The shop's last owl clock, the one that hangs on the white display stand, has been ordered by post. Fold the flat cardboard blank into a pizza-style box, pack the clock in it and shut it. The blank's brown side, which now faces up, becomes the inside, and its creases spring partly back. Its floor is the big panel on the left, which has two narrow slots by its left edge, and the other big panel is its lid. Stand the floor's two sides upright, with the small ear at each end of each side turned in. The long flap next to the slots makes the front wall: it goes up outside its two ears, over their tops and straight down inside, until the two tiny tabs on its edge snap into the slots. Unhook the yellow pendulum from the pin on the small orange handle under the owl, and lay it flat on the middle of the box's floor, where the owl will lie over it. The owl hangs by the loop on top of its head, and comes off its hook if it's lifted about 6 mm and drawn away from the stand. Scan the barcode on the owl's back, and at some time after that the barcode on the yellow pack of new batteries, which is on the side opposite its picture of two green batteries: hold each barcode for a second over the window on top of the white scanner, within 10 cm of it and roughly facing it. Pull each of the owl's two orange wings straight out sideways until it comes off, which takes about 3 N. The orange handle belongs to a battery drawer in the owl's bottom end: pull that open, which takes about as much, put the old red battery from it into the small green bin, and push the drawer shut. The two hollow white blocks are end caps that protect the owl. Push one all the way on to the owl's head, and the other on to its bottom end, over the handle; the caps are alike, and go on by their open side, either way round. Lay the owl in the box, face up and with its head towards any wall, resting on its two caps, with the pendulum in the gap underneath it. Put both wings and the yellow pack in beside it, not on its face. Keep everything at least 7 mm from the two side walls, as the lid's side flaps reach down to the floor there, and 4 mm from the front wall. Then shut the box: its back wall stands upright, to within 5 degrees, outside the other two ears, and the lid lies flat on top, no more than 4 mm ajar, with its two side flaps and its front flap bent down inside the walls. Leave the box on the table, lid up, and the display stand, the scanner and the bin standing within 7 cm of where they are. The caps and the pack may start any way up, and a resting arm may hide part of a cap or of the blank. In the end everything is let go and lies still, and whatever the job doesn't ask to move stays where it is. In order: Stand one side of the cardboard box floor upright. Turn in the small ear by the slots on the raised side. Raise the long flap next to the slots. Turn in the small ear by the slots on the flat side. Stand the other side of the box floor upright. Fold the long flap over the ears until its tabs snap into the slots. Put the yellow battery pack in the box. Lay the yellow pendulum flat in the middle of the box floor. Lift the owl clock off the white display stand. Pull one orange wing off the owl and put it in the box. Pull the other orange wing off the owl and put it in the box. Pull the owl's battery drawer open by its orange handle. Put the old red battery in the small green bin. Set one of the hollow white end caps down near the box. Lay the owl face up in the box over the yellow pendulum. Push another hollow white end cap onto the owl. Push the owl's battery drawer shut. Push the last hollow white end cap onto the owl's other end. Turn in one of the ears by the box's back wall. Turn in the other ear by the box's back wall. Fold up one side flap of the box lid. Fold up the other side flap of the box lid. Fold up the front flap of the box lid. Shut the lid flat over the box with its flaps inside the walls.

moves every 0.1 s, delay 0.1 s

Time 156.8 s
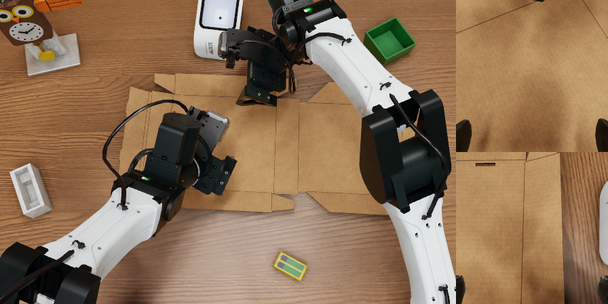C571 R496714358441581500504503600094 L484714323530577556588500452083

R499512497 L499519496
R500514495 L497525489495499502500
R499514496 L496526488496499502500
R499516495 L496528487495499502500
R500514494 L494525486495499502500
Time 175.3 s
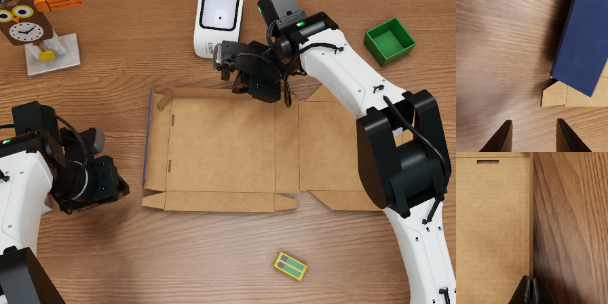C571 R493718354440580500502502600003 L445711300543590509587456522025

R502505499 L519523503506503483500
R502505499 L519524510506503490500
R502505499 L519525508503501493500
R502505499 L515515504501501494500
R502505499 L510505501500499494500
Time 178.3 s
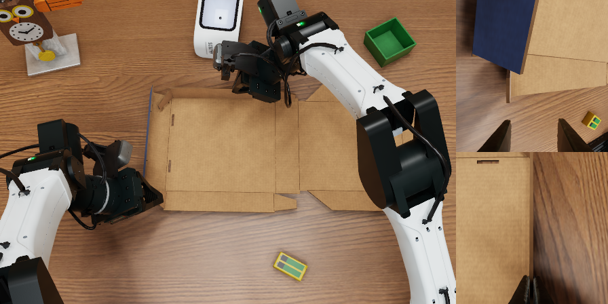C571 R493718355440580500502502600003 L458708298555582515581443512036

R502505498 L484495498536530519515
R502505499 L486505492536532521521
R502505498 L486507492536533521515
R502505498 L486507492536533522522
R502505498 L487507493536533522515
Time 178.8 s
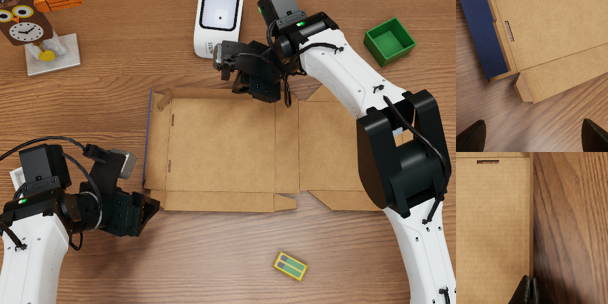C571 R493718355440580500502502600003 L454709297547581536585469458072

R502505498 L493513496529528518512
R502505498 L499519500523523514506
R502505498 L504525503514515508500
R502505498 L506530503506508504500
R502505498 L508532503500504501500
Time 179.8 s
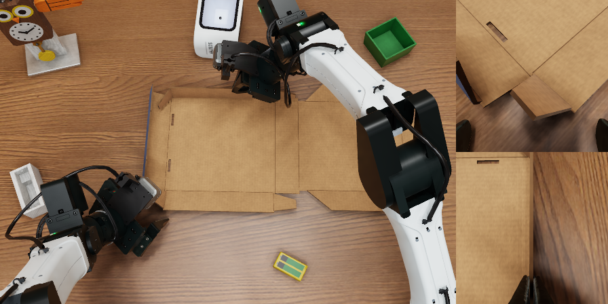C571 R493718355440580500502502600003 L455725299545576547572500430084

R502505498
R502505498 L498500501
R502505498 L498500501
R502505498
R502505498
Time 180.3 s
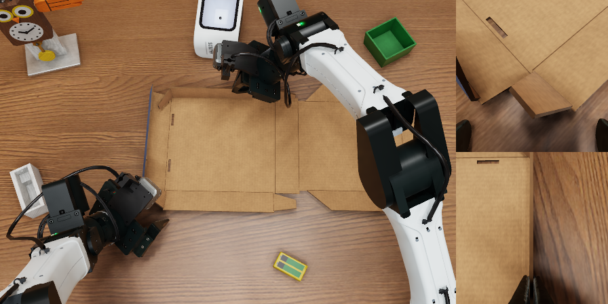C571 R493718355440580500502502600003 L455726299544577547573500431084

R502505498
R502505498
R502505498
R502505498
R502505498
R502505498 L503500505
R502505498 L505501511
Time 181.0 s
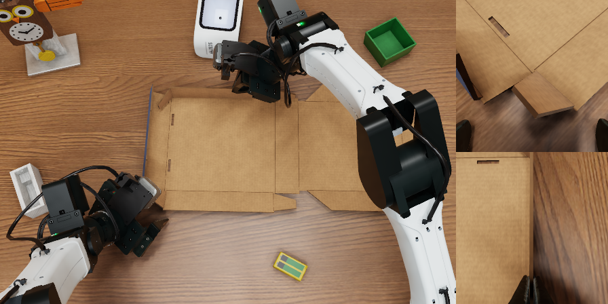C571 R493718355440580500502502600003 L454725300544576548573501431084

R502505498 L504500515499500499500
R502505498 L501500517497500498500
R502505498 L499496520496499499500
R502505498 L498493521496499499500
R502505498 L499490522495499498500
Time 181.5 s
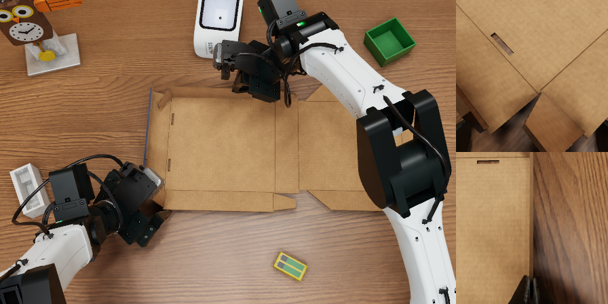C571 R493718355440580500503502600003 L456726303545578544572497431084

R502505497 L498487525496499497500
R502505496498501498498 L499488523498500497500
R503505496498501498498 L499489524499500497500
R502505494497500498498 L500489524498500497500
R502505493497499498498 L500489525498500497500
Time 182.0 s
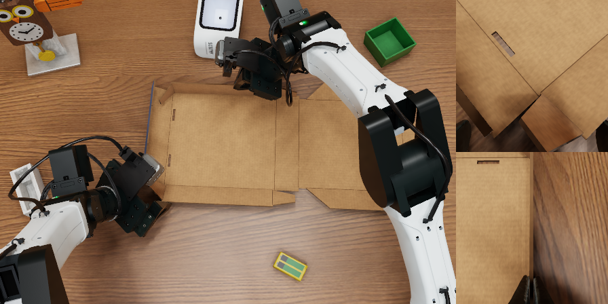C571 R494718357440580502505501600003 L456725306547581536572489431084

R500504493 L500490525
R499504493 L500491526502499498500
R499504493 L500493525501499498500
R499504494 L500495523
R499504494 L499496518
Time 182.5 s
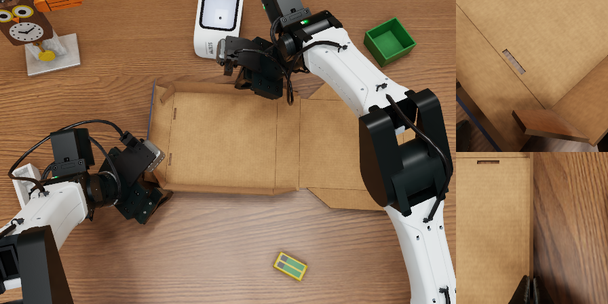C571 R494718357440580502505502600003 L457723312549580534571486431084

R499504495 L499496513
R499504495 L498497511
R499504495 L498497511
R499504495 L498497511
R499504495 L498497510
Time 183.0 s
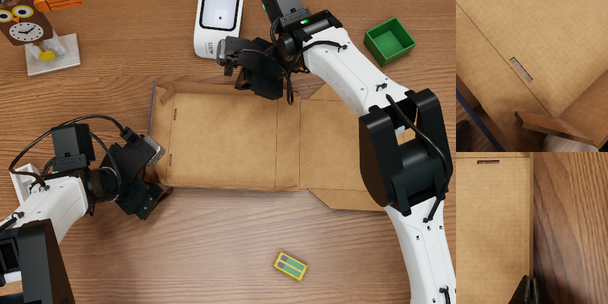C571 R494718357440580501505502600003 L457723313549580534571486431084

R499504495 L499497508
R499504495 L500498504
R499504495 L500498503
R499504496 L500498503
R499504495 L500498503
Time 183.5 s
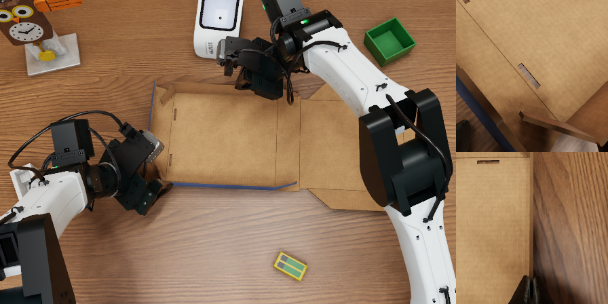C571 R494718356440580501505502600003 L457723314549580534571486431084

R498504495 L500498502
R499504495 L500498502
R499504495 L500498502
R499504495
R499504495
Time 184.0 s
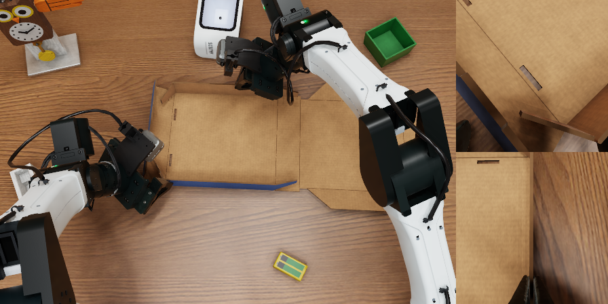C571 R494718356440580501505502600003 L457722315549580534571486431084

R499504495
R499504495
R499504495 L505500503
R499504496 L510500507
R499504495 L515500506500500502500
R499504496 L518500503499500504500
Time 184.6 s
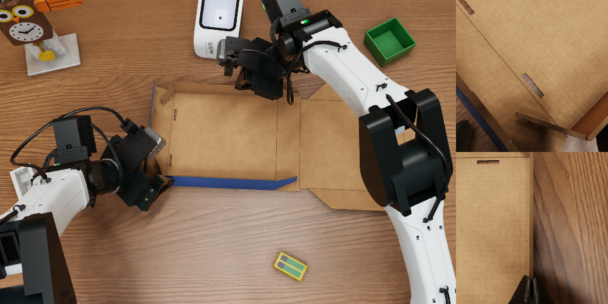C571 R495718356440580501505502600003 L459722317549580535571487431084

R498504496 L518499500497500507500
R497504495 L521497499497501510500
R495504493 L517497499498502508500
R492504492497501500498 L518498498497502507500
R491504491496502500498 L519498499497502506500
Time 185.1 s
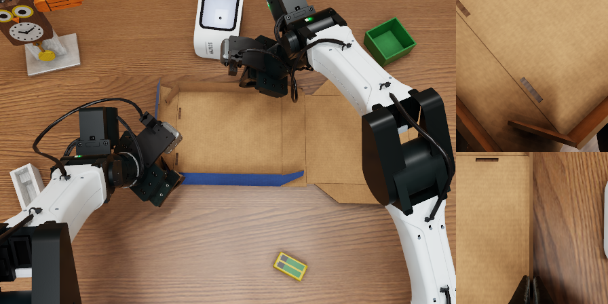C571 R497718358441581503503499600003 L462721317538587532574492433086

R491504490496502501498 L521498499497503506500
R491504490495502501498 L520498499498504503500
R490504489494503501498 L521498499498504502500
R490504489494503501498 L524498500498504501500
R490504489494503501498 L526499500498504501500
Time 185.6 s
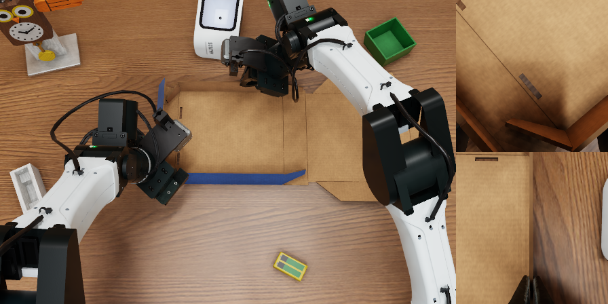C571 R497718358441581503502497600003 L463721317526592528575499434086

R490504489494503501498 L527499500498504499500
R489504489494503501498 L525500499498504496500
R489504489494503501498 L523500498498505494500
R489504489494503501498 L522501497498506493500
R489504489494503501498 L521501496499506492500
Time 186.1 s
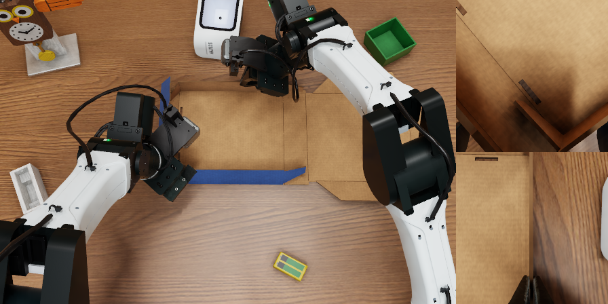C571 R497718358441581503502497600003 L464720318520594527576502435086

R489504489494503501498 L520501496499506493500
R489504489494503501498 L520501495499506493500
R490504489494503501498 L520501496499506493500
R489504489494503501498 L520501496499506493500
R489504489494503501498 L523497494497514486500
R489504489494503501498 L526493493495523480500
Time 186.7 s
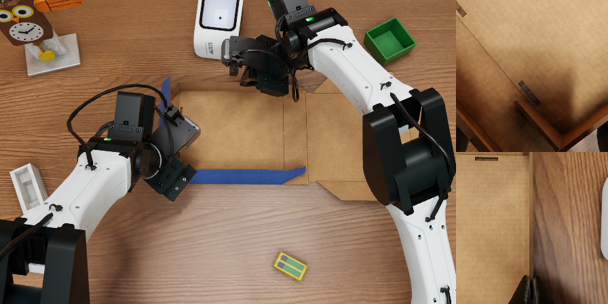C571 R497718358441581503502497600003 L465720318521594527576501435086

R489504489494503501498 L525488494486521470500
R489504489494503501498 L522486495479515464500
R489504489494503501498 L518486498475505462500
R489504489494503501498 L515486501474498462500
R489504489494503501498 L512489505474488467491
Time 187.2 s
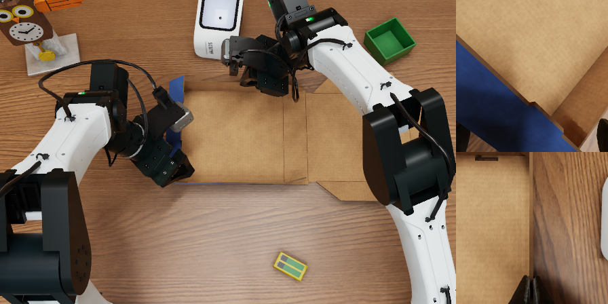C571 R497718358441581503502497600003 L468715319556583496562454437085

R490504489494503501498 L510492509475480471491
R490504489494503501498 L509494510474474475486
R489504489494503501498 L508494510471470478490
R490504489494503501498 L507495508472471481489
R490504489494503501498 L507495507474474483493
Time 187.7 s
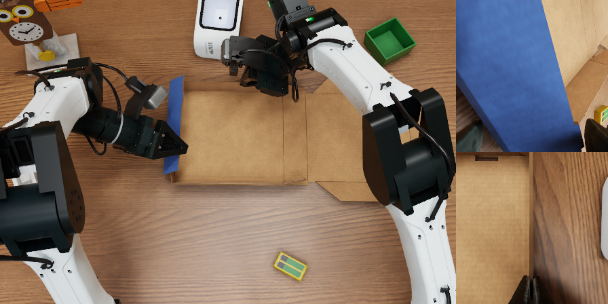C571 R497718358441581503502497600003 L467714324577563495561424477065

R490504489494502501498 L508495502482482487500
R490504489494502501498 L509496499488490489500
R489504489494502501498 L509500496494495502488
R489504489494502501498 L508505495497497513488
R490504489494502501498 L508508494498498526479
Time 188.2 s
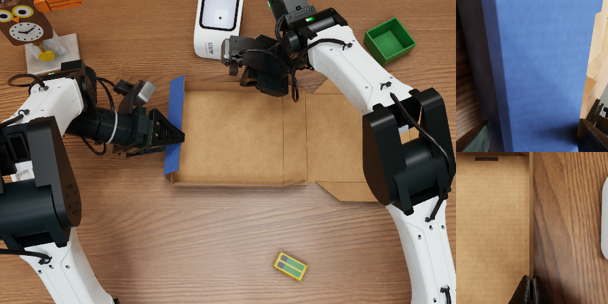C571 R497718358441581503502497600003 L466715327577564500564423498053

R489504489494502501498 L511508493499499533483
R489504489494502501498 L512508492499500537484
R489504489495502501498 L514507491499500537489
R489504489495501501498 L511510491500500538488
R489504489495501501498 L507514491500500538488
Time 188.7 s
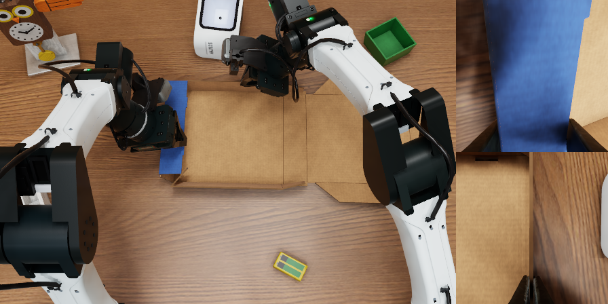C571 R497718358442581503503498600003 L467718327534594501594466498042

R489504489495501501498 L502517492499500533490
R489504489495501501498 L498520492499500528490
R489504489495501501498 L495518492498500519490
R489504489495501501498 L494517492497501512490
R489504489495501501498 L493516492496501508490
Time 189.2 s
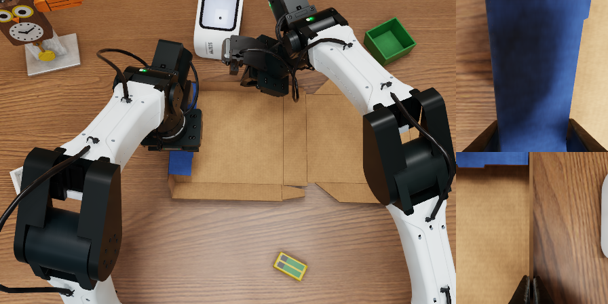C571 R497718358442581503503498600003 L469719327505600504600495499042

R489504489495501501498 L493516492496501506490
R489504489495501501498 L493516492496501505490
R489504489495501501498 L493516492496501505490
R489504489495501501498 L493516491496501505490
R489504489495501501498 L493516491496501505490
R489504489495501501498 L491516491496501505490
R489504489495501501498 L490515491496501505490
R489504489495501501498 L488515491496501505490
R489504489495501501498 L487515491496501505490
R489504489495501501498 L488515491496502505490
R489504489495501501498 L488515491496502505490
R489504489495501501498 L489515491496502505490
R489504489495501501498 L489515491496502505490
R489504489495501501498 L488515491496502505490
R489504489495501501498 L489515491496502505490
R489504489495501501498 L489515491496502505490
R489504489495501501498 L489515491496502505490
R489504489495501501498 L489515491496502505490
R489504489495501501498 L488515491495502505490
R489504489495501501498 L489515491496502505531
R489504489495501501498 L489515491496502505531
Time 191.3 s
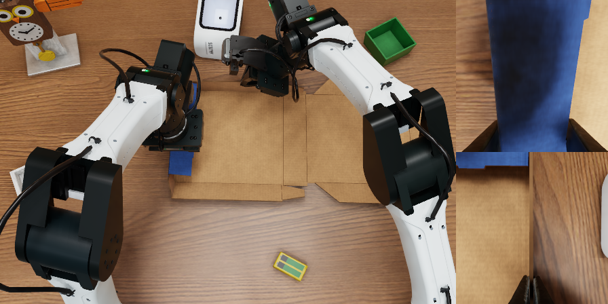C571 R497718358442581503503498600003 L469720327505600504600495499052

R489504489495501501498 L488514490495502505519
R489504489495501501498 L490510490496501505500
R489504489495501501498 L493507491497501503500
R489504489495501501498 L496504492497500502500
R489504489495501501498 L501484500501500500500
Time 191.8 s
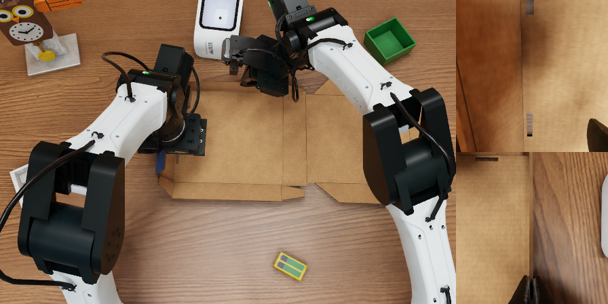C571 R497718358442581503503498600003 L467723326501600502600499497071

R489504489495501501498 L505465508504499498500
R489504489495501501498 L508452513507499496500
R489504489495501501498 L511441520510498494500
R489504489496501501498 L508442519514499495507
R489504489496501501498 L503448518517499496507
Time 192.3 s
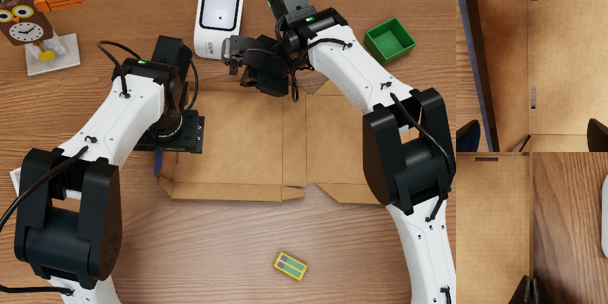C571 R497718358442581503503498600003 L467713326501600501600499497075

R489504489495501501498 L499463512516499497515
R489504489495501501498 L496474509513499498512
R489504489496501501498 L493485505511499500506
R489504489496501501498 L491490503510500501500
R489504489495501501498 L491489502510500502500
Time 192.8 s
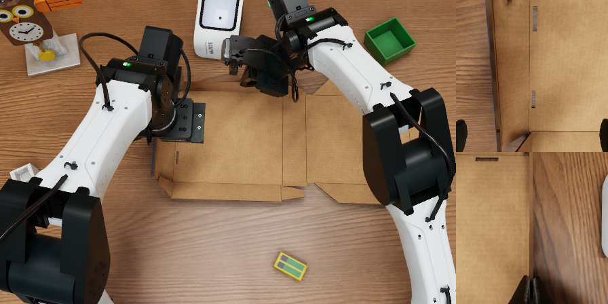C571 R497718358442581503503499600003 L465707328502599514600498498089

R489504489495501501498 L493486503508500501500
R489504489496501501498 L496486503507500500500
R489504489496501501498 L498487504506500500500
R489504489495501501498 L500487503505500500500
R489504489495501501498 L500486504505500499500
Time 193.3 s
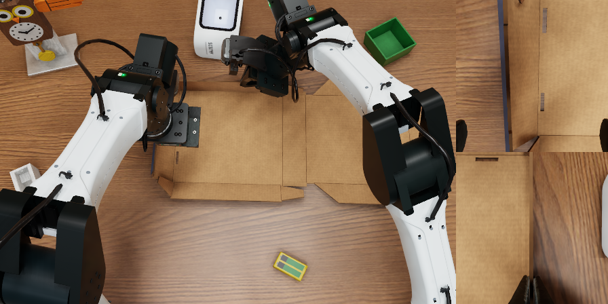C571 R497718358442581503504499600003 L463707328500599517600500497089

R489504489496501501498 L501486504505500499500
R489504489496501501498 L501488504504500499500
R489504489496501501498 L501493503
R490504489495501501498 L501497502
R490504489495501501498 L501498502
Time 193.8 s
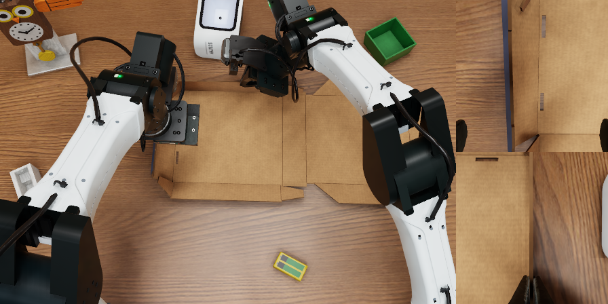C571 R497718358442581503504499600003 L463704328501598520600500497089

R489504489496501501498 L501498502
R489504489496501501498 L500498502
R489504489496501501498 L500498502
R490504489496501501498 L500498502
R490504489496501501498 L500498502
R490504489495501501498 L500498502
R489504489496501501498 L501498502
R489504489496501501498 L500498502
R489504489496501501498 L501498502
R489504489495501501498 L501498501
R490504489495501501498
R489504489496501501498
R489504489496501501498
R489504489496501501498
R490504489496501501498 L502513498
R490504489495501501498 L504526496499501500500
R489504489496501501498 L507533490497501500488
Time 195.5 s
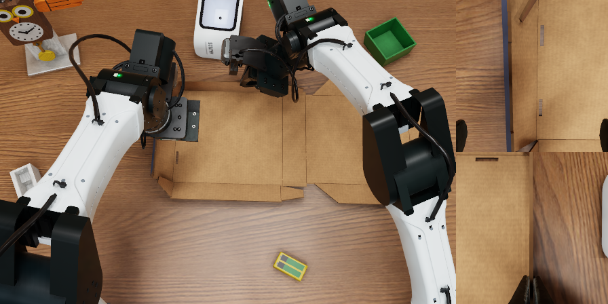C571 R497718358442581503504499600003 L464704331502597524600499497089

R489504489496501501498 L508537482494501501488
R490504489495501501498 L512531484494501501479
R490504489495501501498 L515528485493500501484
R489504489496501501498 L510529487493499502486
R489504489496501501498 L505533487493499502493
